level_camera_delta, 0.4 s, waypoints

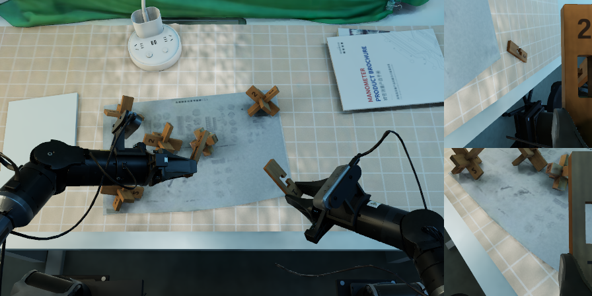R 133 691 198, -71 55 45, 60 13 79, 24. L -66 649 233, 87 46 16, 48 -87 -13, 24. Camera 855, 0 92 38, 100 0 0

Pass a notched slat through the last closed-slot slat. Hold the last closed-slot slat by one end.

R456471495506494509476 L552463479486507480476
